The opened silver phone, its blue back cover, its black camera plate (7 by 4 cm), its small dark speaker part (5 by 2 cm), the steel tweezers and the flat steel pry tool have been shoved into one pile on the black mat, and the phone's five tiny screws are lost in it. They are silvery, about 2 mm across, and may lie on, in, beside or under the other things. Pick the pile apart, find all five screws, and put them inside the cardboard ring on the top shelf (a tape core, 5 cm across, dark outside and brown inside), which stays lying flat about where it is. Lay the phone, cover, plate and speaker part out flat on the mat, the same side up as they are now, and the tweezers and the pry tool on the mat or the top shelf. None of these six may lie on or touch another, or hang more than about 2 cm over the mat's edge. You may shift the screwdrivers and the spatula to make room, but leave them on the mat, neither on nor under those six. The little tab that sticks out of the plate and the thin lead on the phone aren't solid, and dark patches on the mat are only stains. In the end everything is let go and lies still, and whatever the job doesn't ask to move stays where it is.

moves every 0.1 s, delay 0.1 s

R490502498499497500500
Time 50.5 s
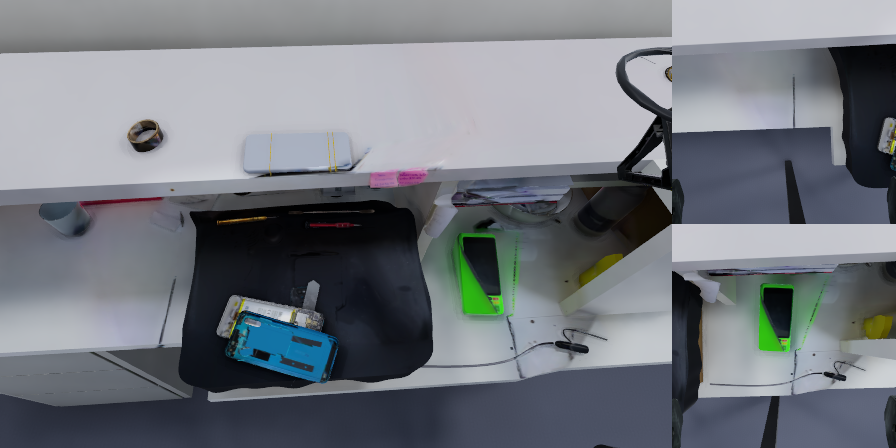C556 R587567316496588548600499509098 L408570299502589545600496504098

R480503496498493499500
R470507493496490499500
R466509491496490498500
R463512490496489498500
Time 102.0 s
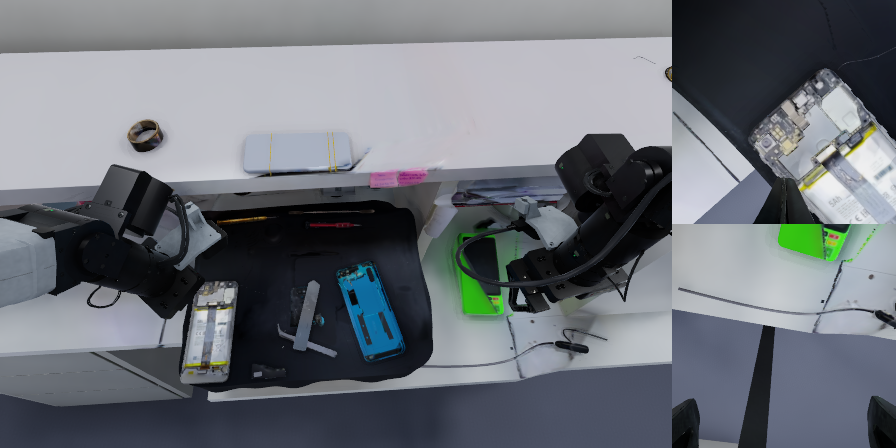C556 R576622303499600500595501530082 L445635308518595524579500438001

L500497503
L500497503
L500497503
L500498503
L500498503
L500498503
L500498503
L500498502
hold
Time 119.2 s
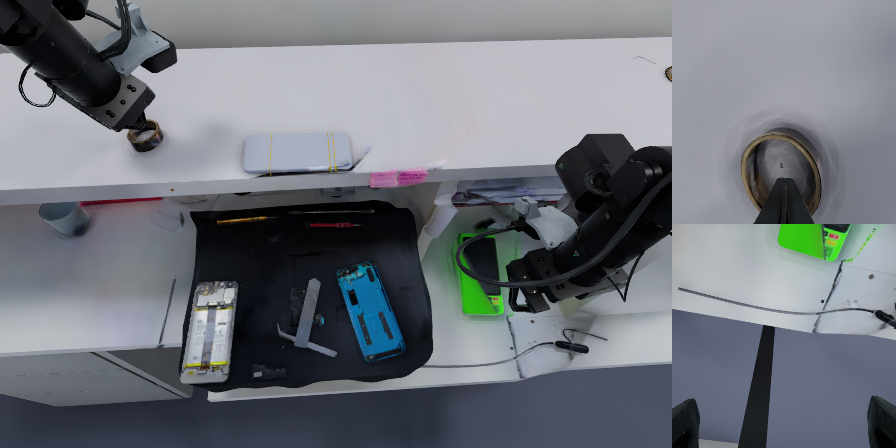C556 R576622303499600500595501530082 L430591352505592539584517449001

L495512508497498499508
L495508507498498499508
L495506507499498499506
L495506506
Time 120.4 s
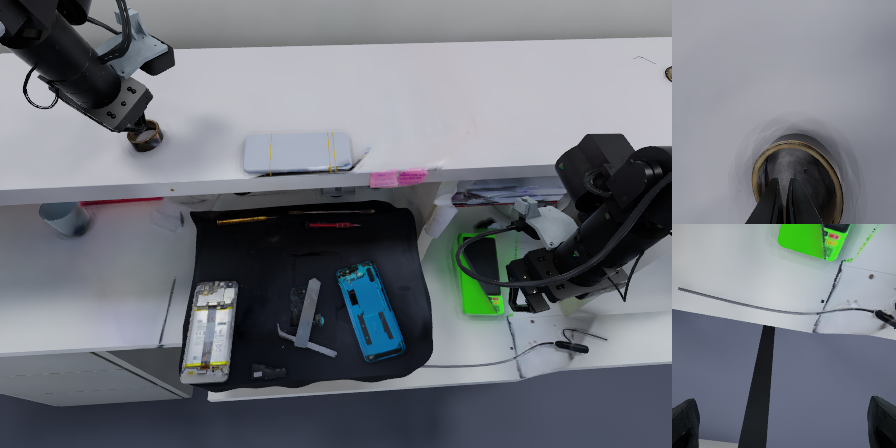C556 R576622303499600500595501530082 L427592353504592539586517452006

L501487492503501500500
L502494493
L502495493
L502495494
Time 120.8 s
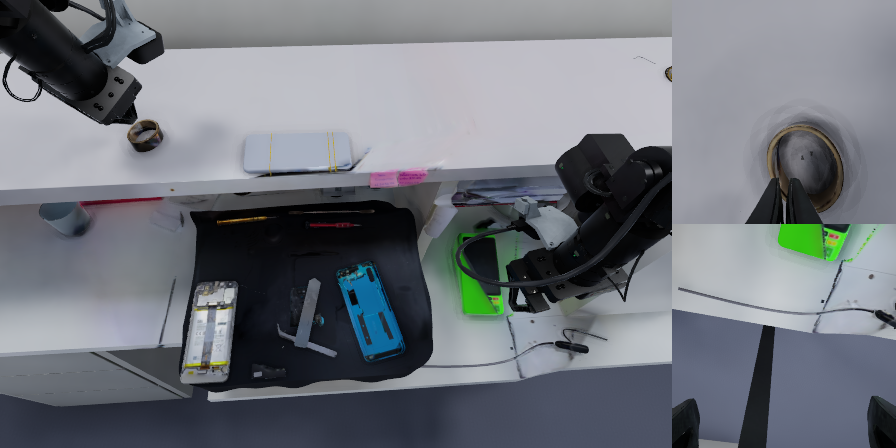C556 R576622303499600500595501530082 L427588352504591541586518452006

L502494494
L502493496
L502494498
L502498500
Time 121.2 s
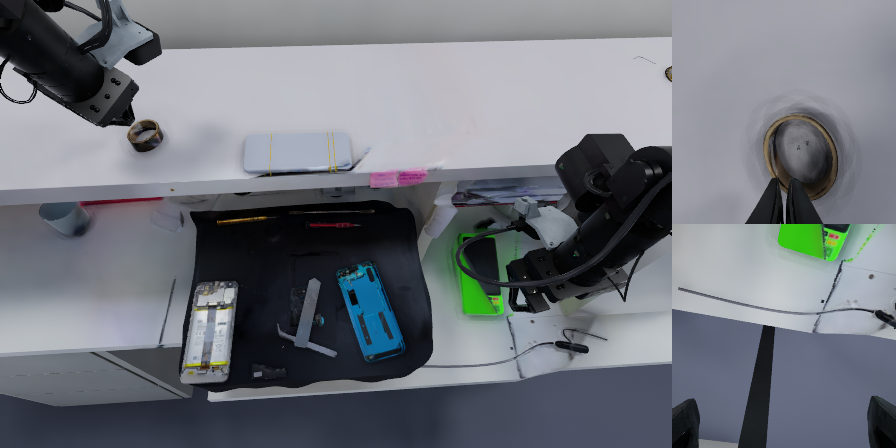C556 R576622303499600500595501530082 L427587350504591542586518453006

L502501500
L502502501
L501502500
hold
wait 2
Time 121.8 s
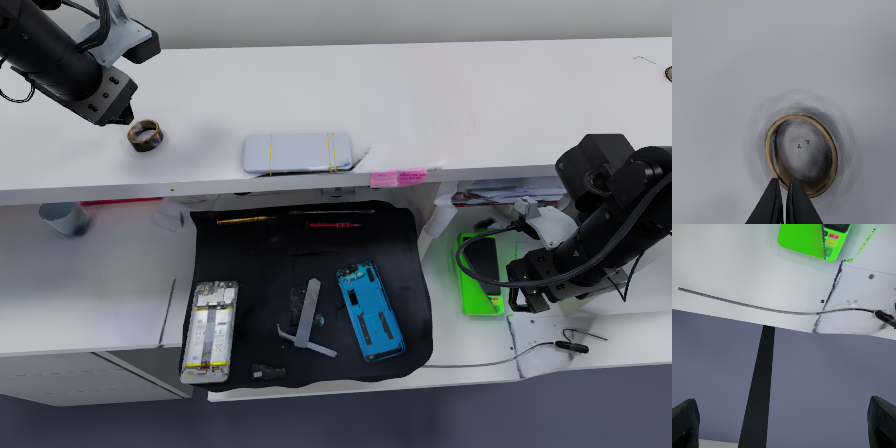C556 R576622303499600500595501530082 L427587350504591542586518452006

hold
L505500470496497498506
L509499440492494497506
L516496421491491497506
L521492418492490496500
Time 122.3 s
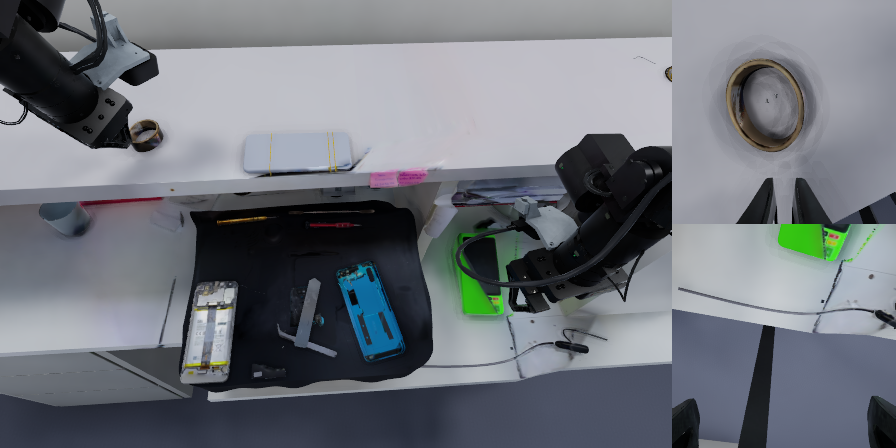C556 R576622303499600500595501530082 L428589338504593536587514453012

L532512431491488497505
L540533444489486497500
L552554458487484498505
L557562467487483499500
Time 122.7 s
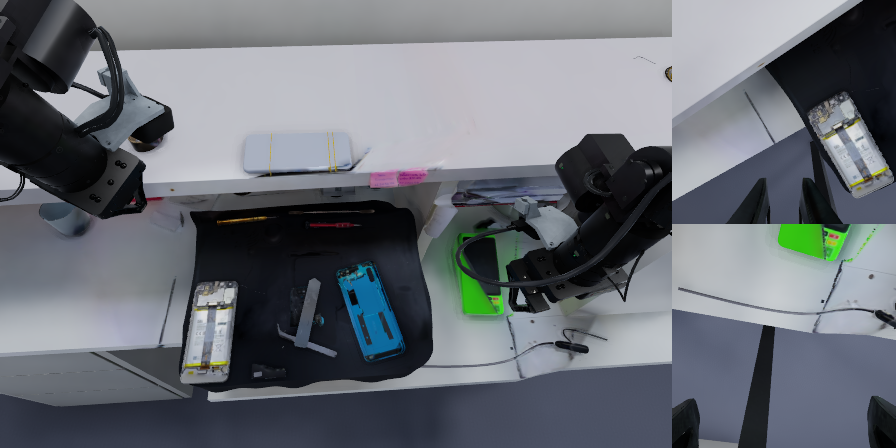C556 R576622303499600500595501530082 L442593314508596527590505456018

L560562475488482499505
L562562481488481499500
L563564489487481500505
L565563493487482500500
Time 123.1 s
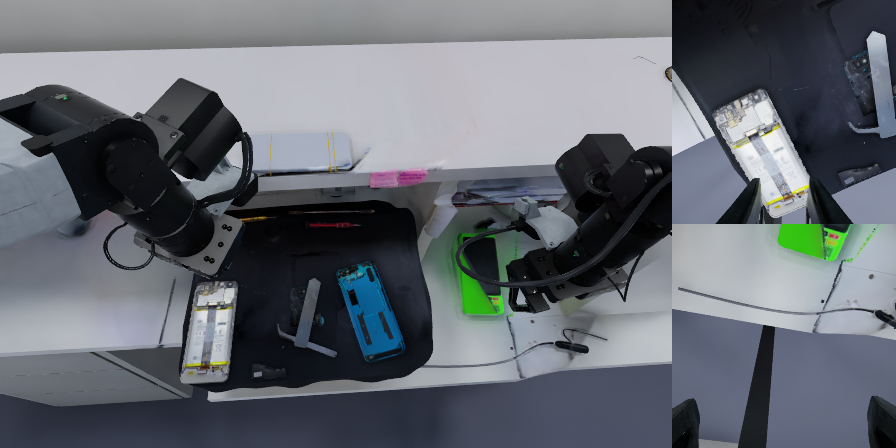C556 R576622303499600500595501530082 L465611306509598517593498464024

L567559498488483499505
L572553504490483497500
L550539506493486498500
L525531502494490501500
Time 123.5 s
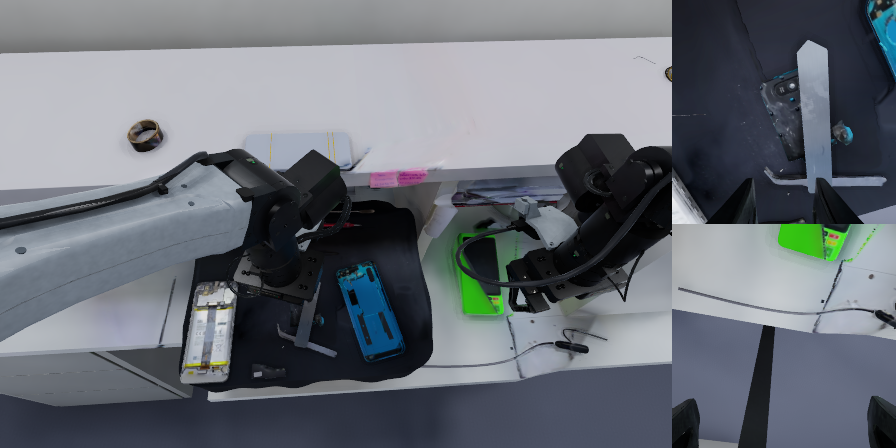C556 R576622303499600500595501530082 L486631303507600505597494476029

L507522501496493503500
L504517504497495503500
L504513505498497503500
L504511505499498502500
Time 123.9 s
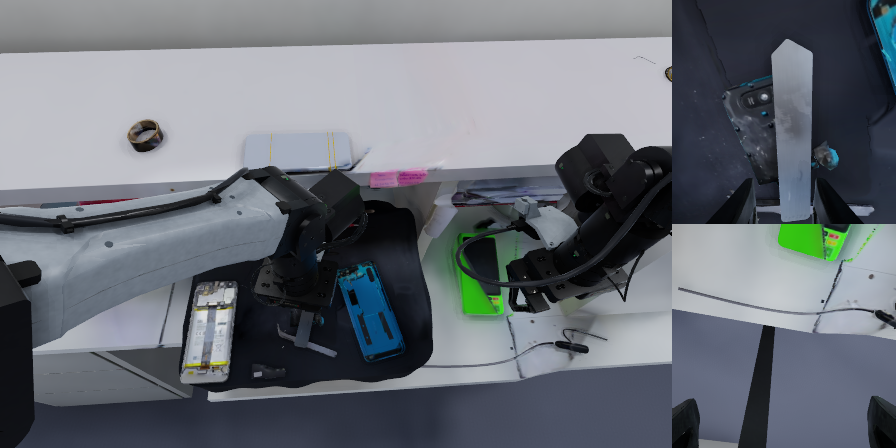C556 R576622303499600500595501530082 L488637302505600501598495482029

L504508505
L504506505
L504506505
L504506505
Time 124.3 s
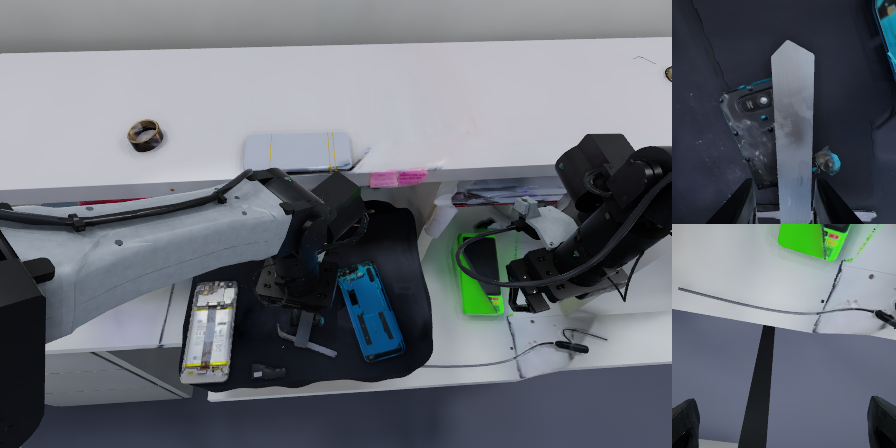C556 R576622303499600500595501530082 L488638302505600500598495482029

L503505503
L501503502
hold
hold
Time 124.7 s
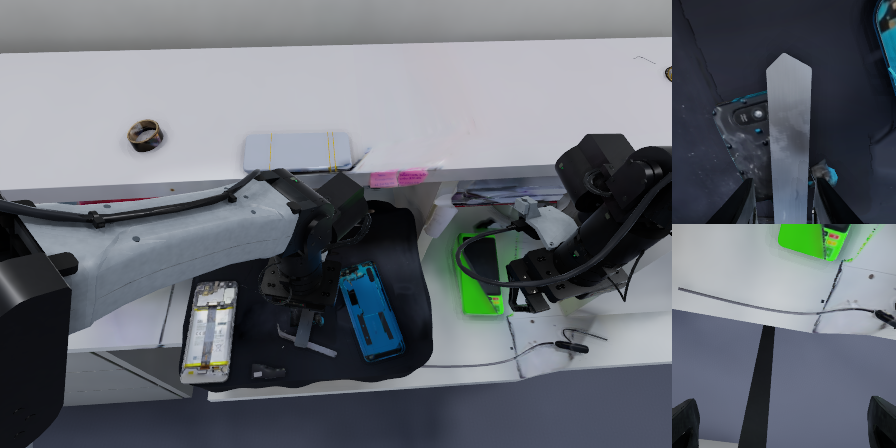C556 R576622303499600500595501530082 L489639303504600500599496483029

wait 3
L500503501
L499505502
L499506502
L498507502500500501500
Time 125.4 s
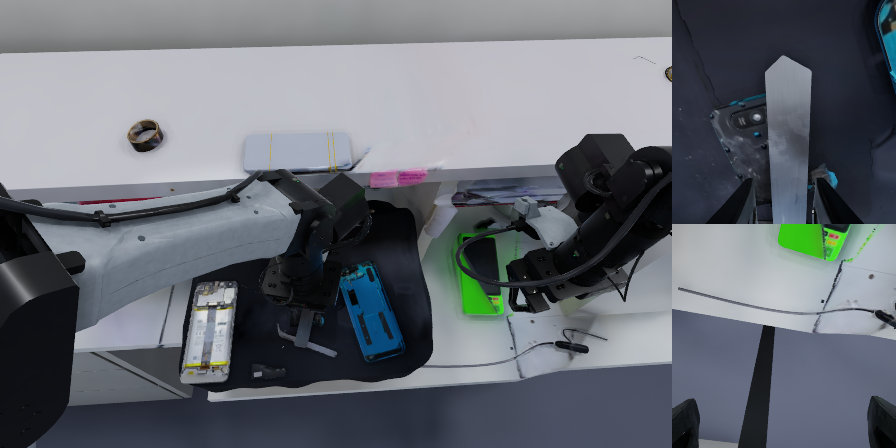C556 R576622303499600500595501530082 L489640303504600499599496484029

L498508501
L498507501499500501500
L497508500499500502500
L496509499
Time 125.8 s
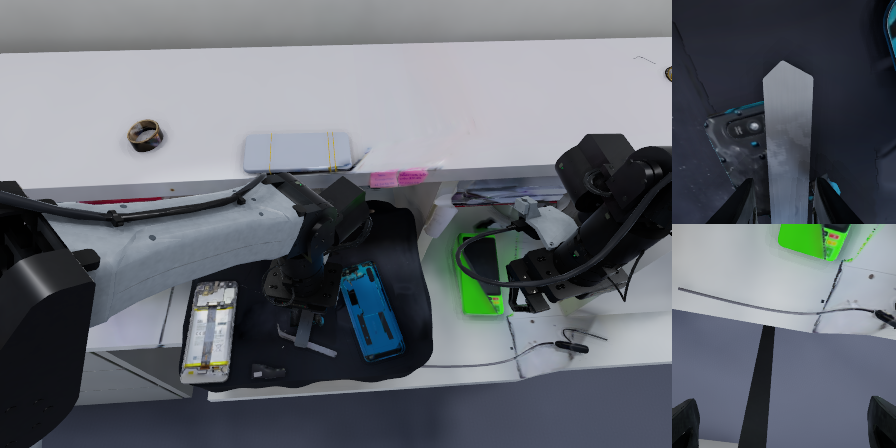C556 R576622303499600500595501530082 L489642303503600499599497484029

L496506500499500502500
L496506500
L496508499499500502500
L496507499
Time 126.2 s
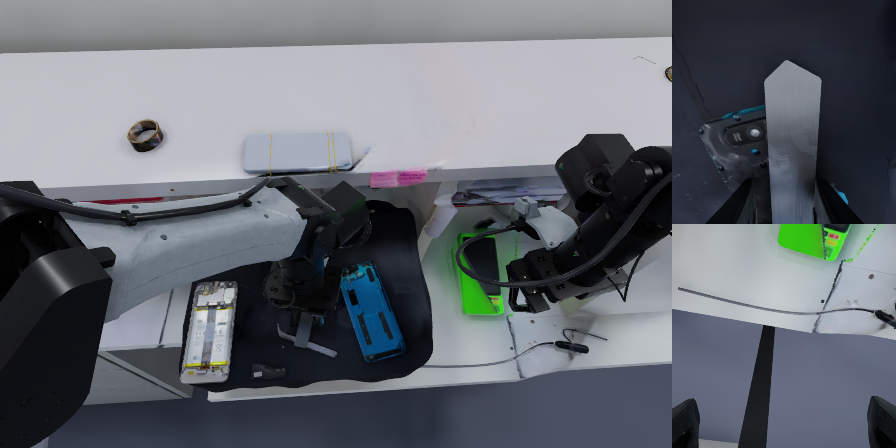C556 R576622303499600500595501530082 L489644303502600497599498484029

L496508499498500502500
L495510498498500503500
L495510499498500502500
L500500500500500500500
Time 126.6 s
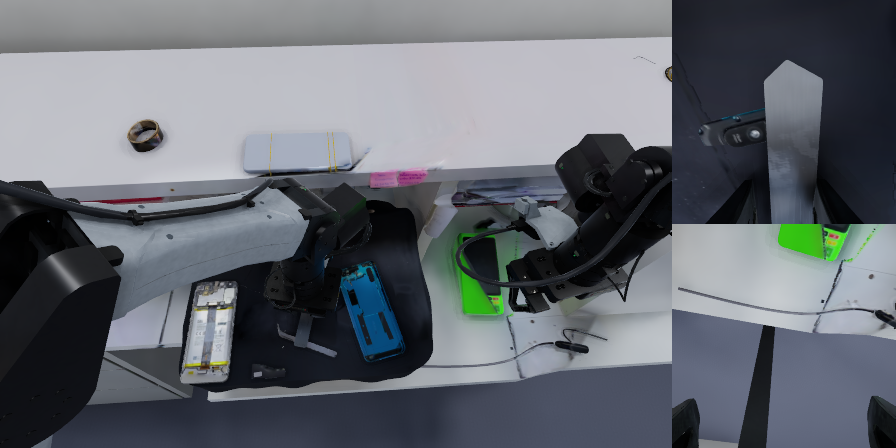C556 R576622303499600500595501530082 L489645302501600496599498484029

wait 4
L499503499
L498506498499500501500
L498508498
L497510497498500502500
L500500500500500500500
hold
hold
hold
L500501500
L499503499
L499503499499500501495
L499502499499500501495
L499503499499500501495
L499503499500500500495
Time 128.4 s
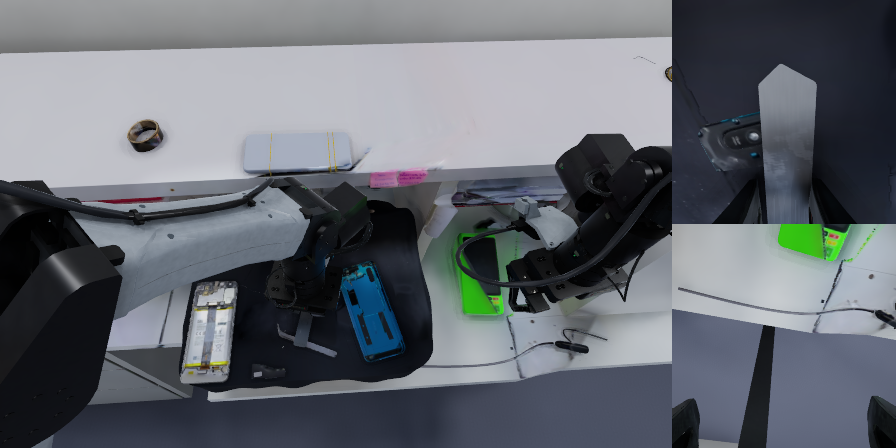C556 R576622303499600500595501530082 L489645303501600497599498484025

L499503499500500500495
L498503498499500501495
L498503498499500501495
L498503498499500501495
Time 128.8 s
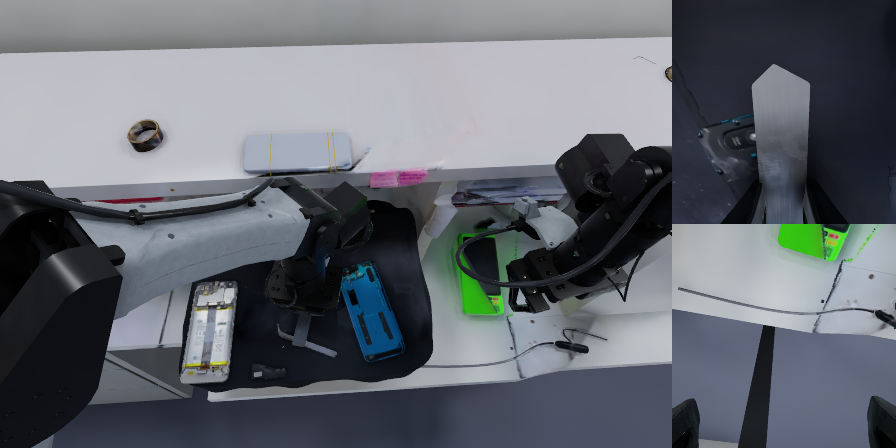C556 R576622303499600500595501530082 L489645303501600497599498484020

L498503498499500501495
L501492501501500499508
L503482503504500497500
L505476505505500495500
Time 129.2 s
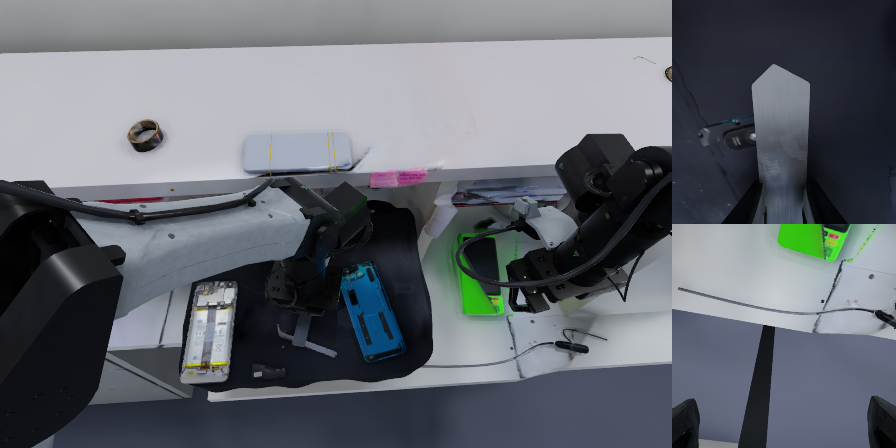C556 R576622303499600500595501530082 L489645303501600497599498484020

L506469506507500494500
L506467506507500493500
L506465506507500493500
L504470505506500494500
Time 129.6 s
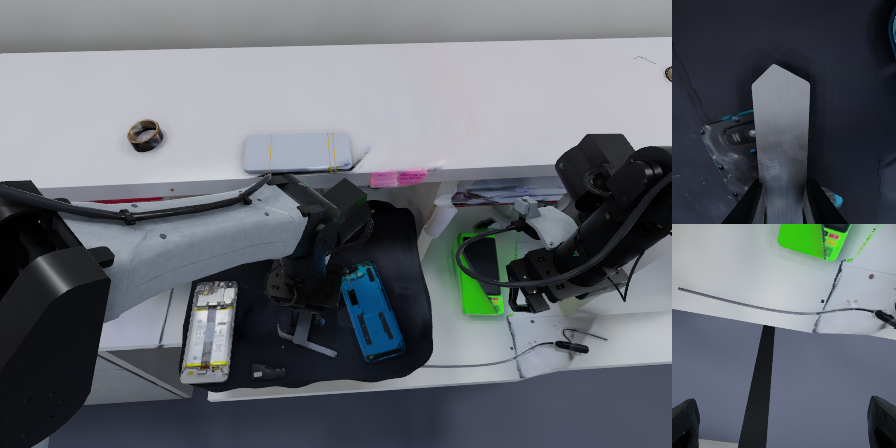C556 R576622303499600500595501530082 L490642304503600498599497484020

L503476504505500495500
L503479503504500496500
L503479503504500496500
L503479503504500496500
L503479503504500496500
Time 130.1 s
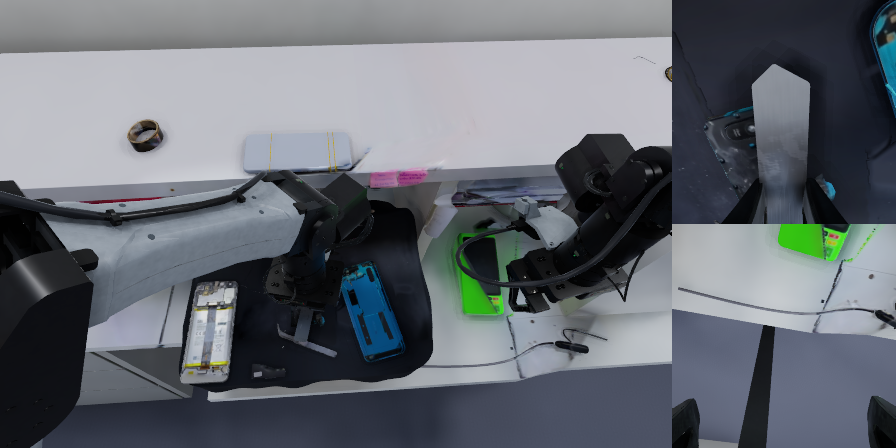C556 R576622303499600500595501530082 L490641304504600500599496484020

L502481503504500496500
L501487501503500498500
L500496500
L499502499
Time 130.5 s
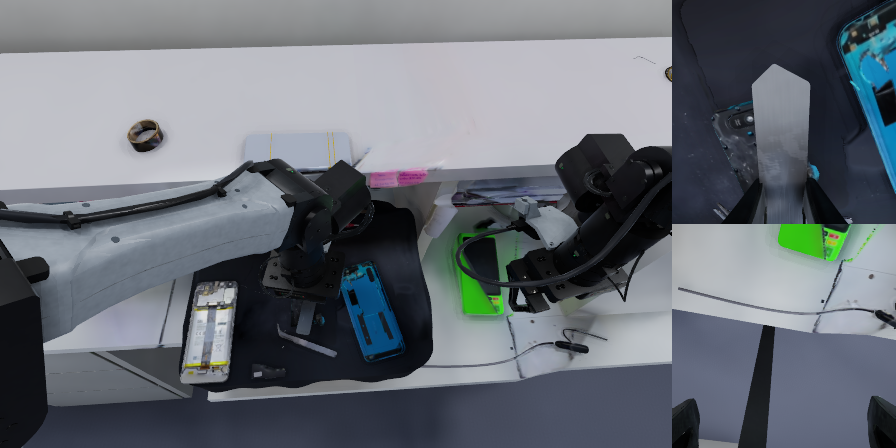C556 R576622303499600500595501530082 L491635305508600504598493483020

L498503498
L498503499
L498503499
L499503499
L499503499
L499503499
L499502500
hold
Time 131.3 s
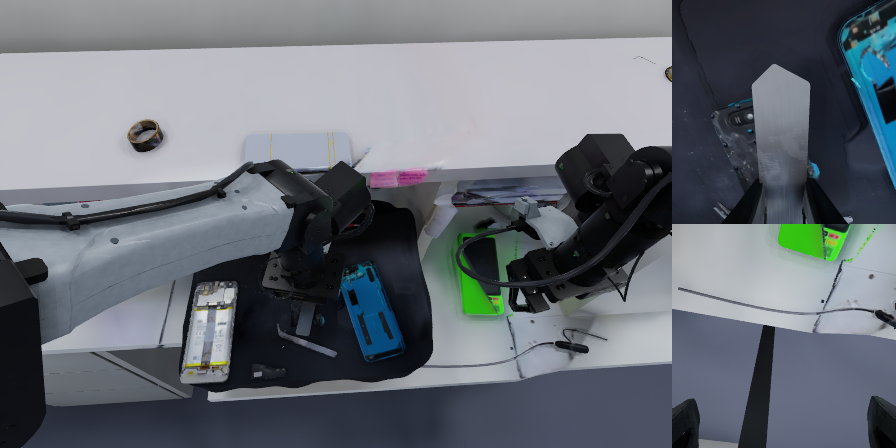C556 R576622303499600500595501530082 L491635305508600504598493483020

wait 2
L487497501500496500500
L475492501500493499500
L457491502502488499500
L445487509505483497500
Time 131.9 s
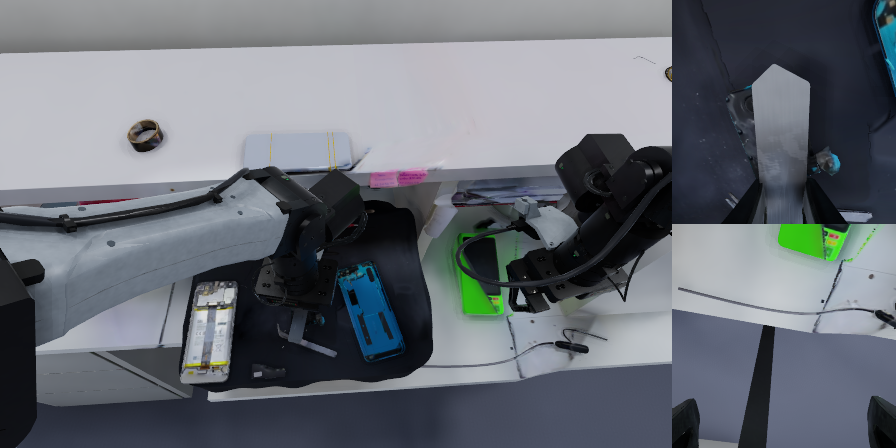C556 R576622303499600500595501530082 L486637302505600502599495486020

L446494510505483497500
L453503508504485498500
L471513503500491500500
L483517499497495502500
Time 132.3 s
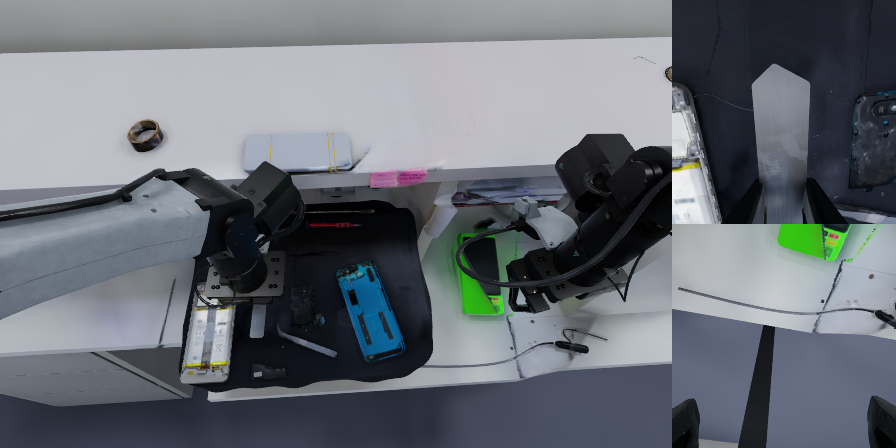C556 R576622303499600500595501530082 L471637303506600506600493502020

L493515500497497502500
L494517499496498503500
L494516499496498503500
L495511501497498502500
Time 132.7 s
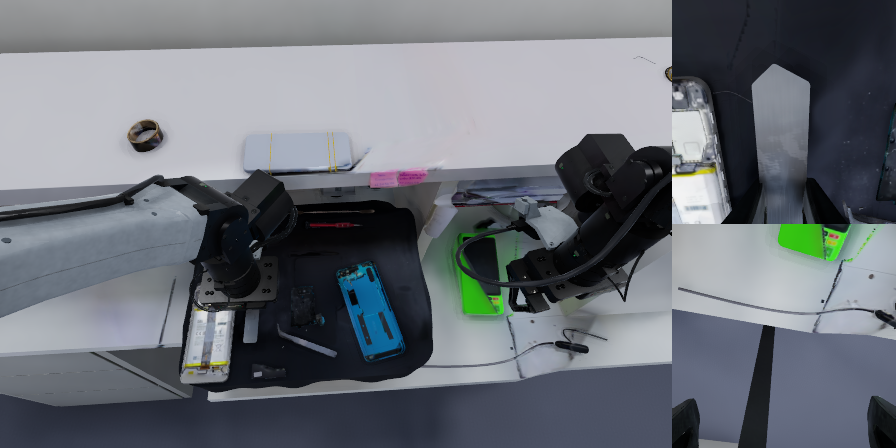C556 R576622303499600500595501530082 L469640302504600504600495505020

L496507502
L496506502
L496506502
L496506502
L496505502
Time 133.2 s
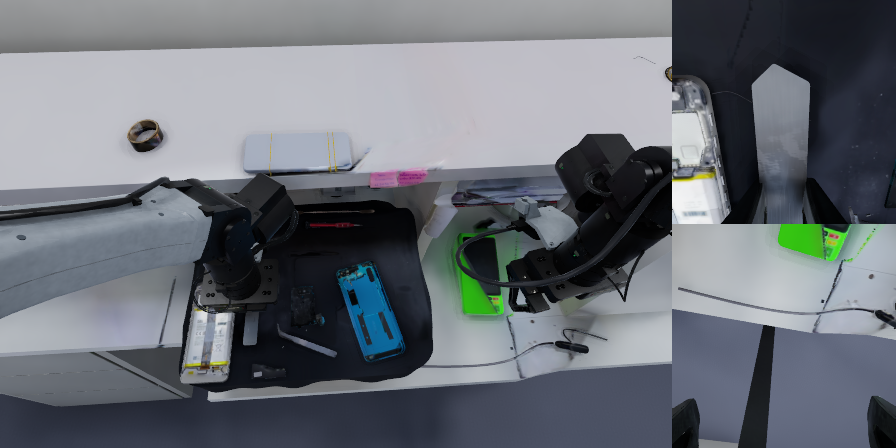C556 R576622303499600500595501530082 L468641302503600503600496505020

L498502503
L499501502
hold
L501499502
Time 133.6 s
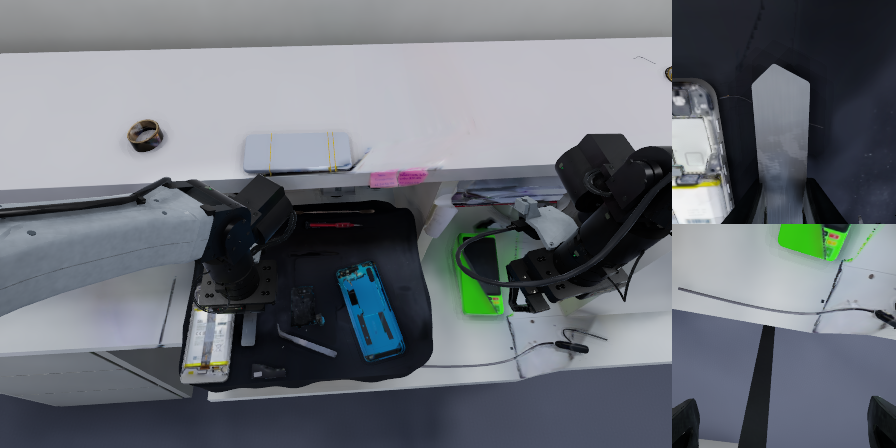C556 R576622303499600500595501530082 L467642302503600502600497506020

hold
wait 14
L499503499
L498506498499501500500
L497508496498501501500
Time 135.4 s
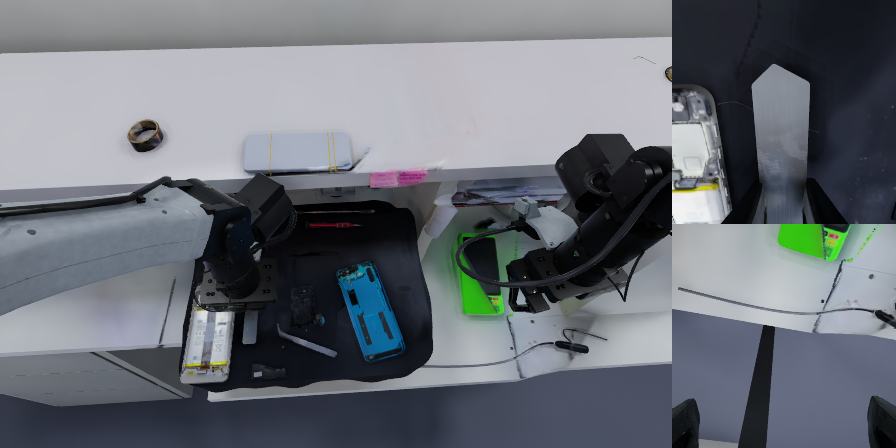C556 R576622303499600500595501530082 L468642303503600503600496506020

L496509494496501502500
L497508494497501502500
L498505495
L498502495498501501514
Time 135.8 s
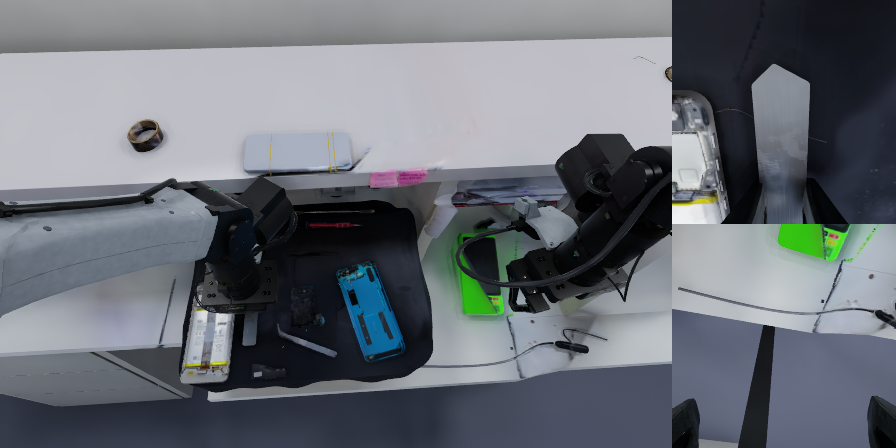C556 R576622303499600500595501530082 L467644303502600501600498507020

L498502496499501501510
L498502496
L498502496
L498502496
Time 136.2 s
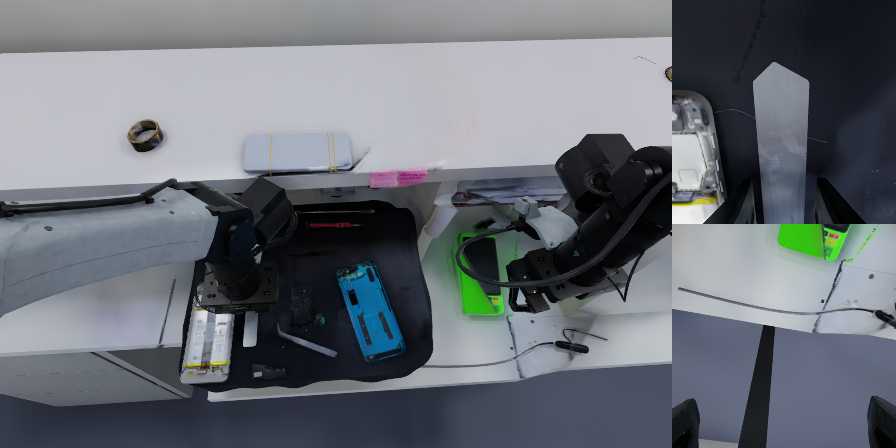C556 R576622303499600500595501530082 L467644303502600501600498507030

L498502496
L498502496
L498502496
L499502496
L499502496
L499502496
L499501497
L499501498
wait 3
L502489502503500498500
L504478506506500496500
L512466498506505495500
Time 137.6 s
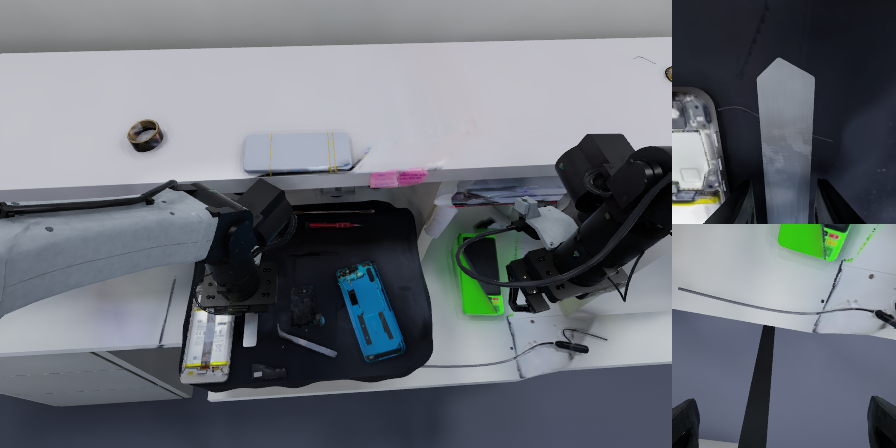C556 R576622303499600500595501530082 L467644302502600501600498506030

L521454492507510495500
L535460482508518494493
L546472478509524493493
L542486478507523494493
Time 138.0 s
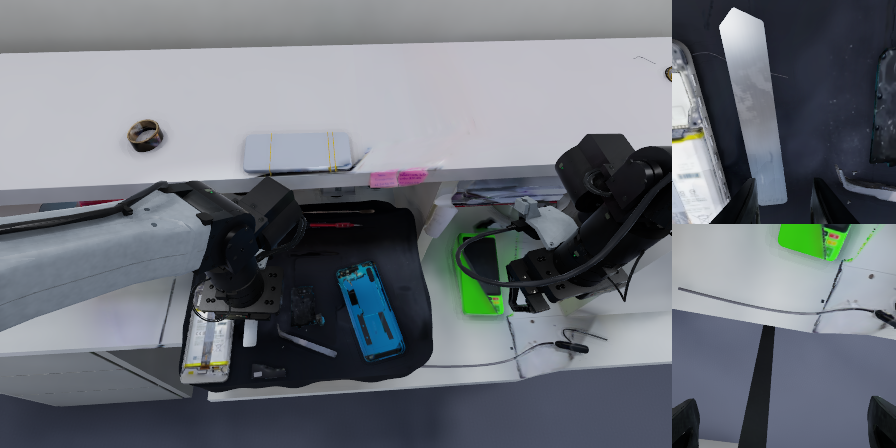C556 R576622303499600500595501530082 L472637297504600504600496494025

L534496479505520495500
L519504487502512498500
L509508493499506500500
L504509498498502501500
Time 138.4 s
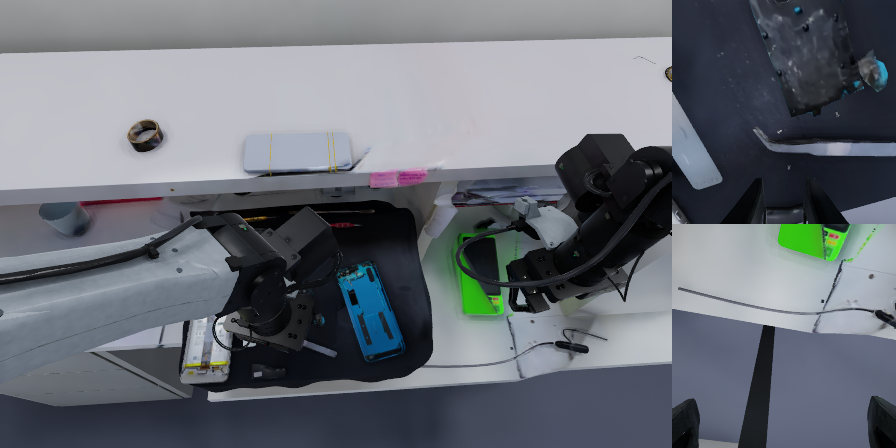C556 R576622303499600500595501530082 L480638290507600505597495475020

L503512498
L503509499498501501500
L504506499
L505503500
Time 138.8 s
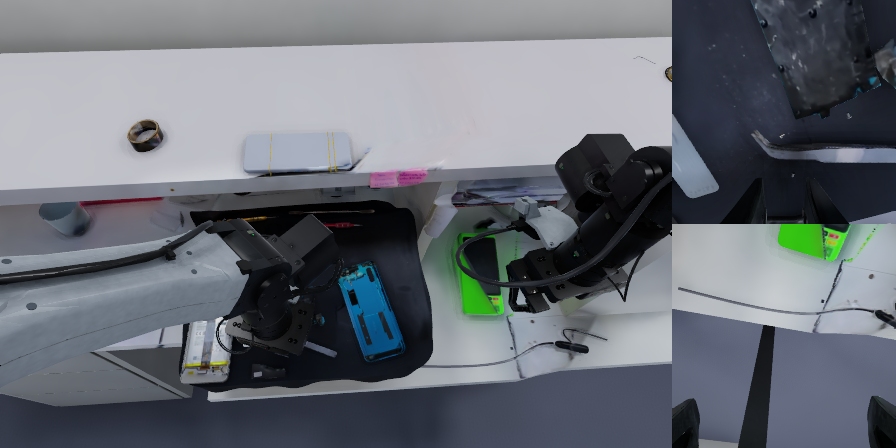C556 R576622303499600500595501530082 L480641290504600502596497474020

L505500501
L505499501
L505499501
L505499501
L505499501
L505499501
L505499501
L505499501
L504498502
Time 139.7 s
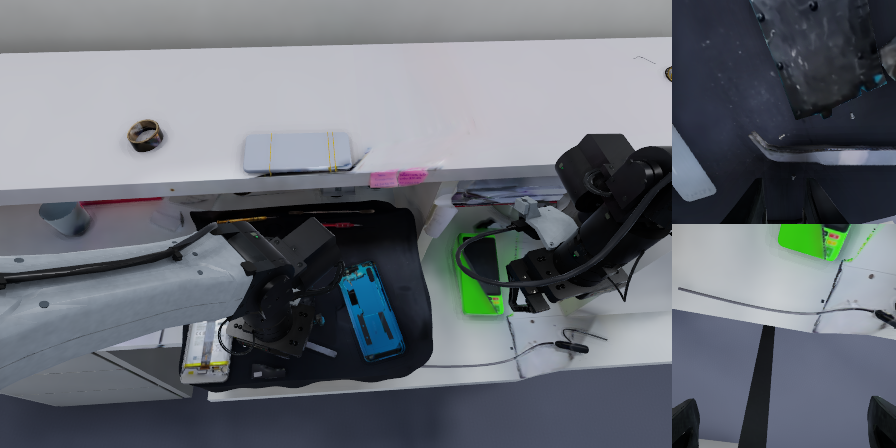C556 R576622303499600500595501530082 L480642289503600502596497473020

L504498502
L503498502
L503498502
L503498502
L503498502
L502498502
L502498502
hold
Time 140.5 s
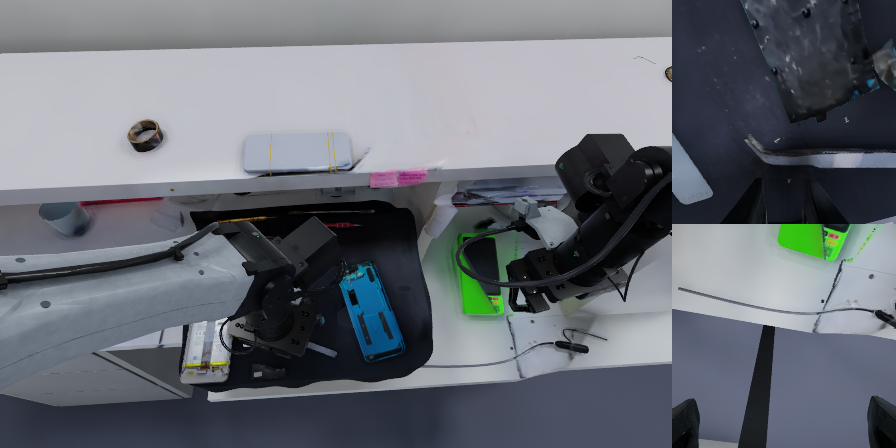C556 R576622303499600500595501530082 L480642290504600502596497473020

hold
hold
hold
L499503497498500500492
L500505495497500500492
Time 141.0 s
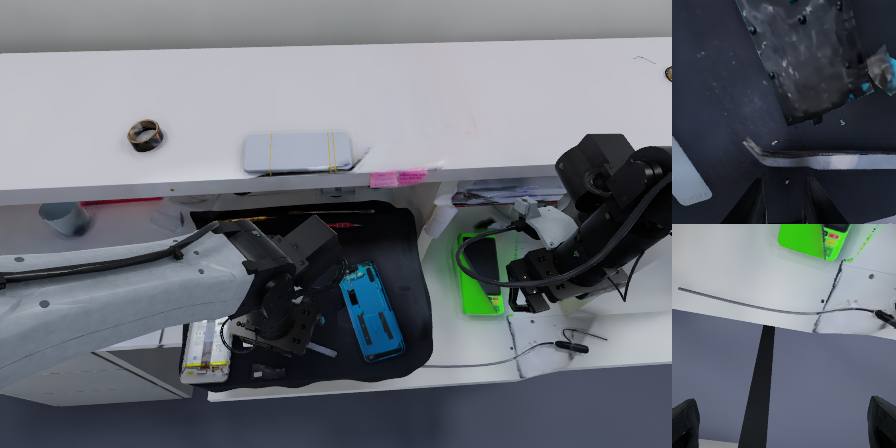C556 R576622303499600500595501530082 L481641290504600502596496473018

L500506493496500500500
L499507493496500501500
L498508494496500501500
L497507495497500502500
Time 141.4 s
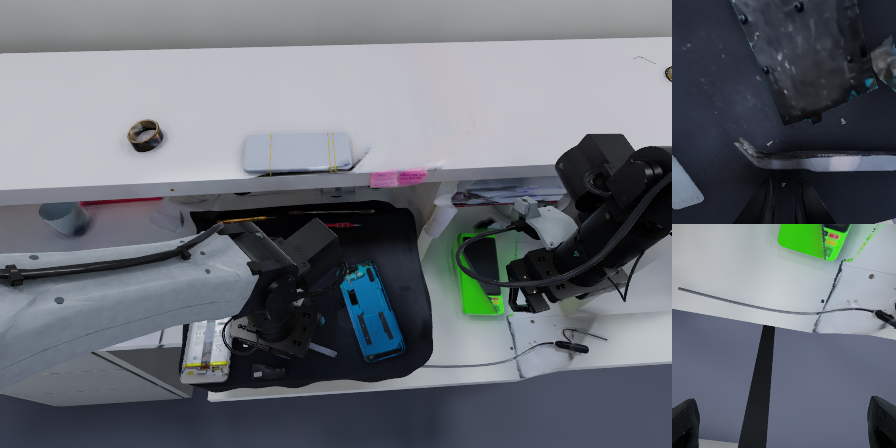C556 R576622303499600500595501530082 L481643289504600500596496473013

L497507495497500502500
L496507496497500502500
L497506496497500502500
L500500500500500500500
